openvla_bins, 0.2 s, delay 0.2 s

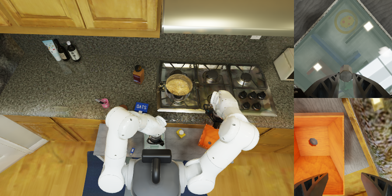R 478 181 1155, 24 59 77, 47 -76 45, 40. L 52 315 1216, 1 51 86, 71 60 -37, 16. Camera 1172, -1 -51 -86

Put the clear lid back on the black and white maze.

128 128 128 128 128 128 122 128 128 129 128 128 128 0
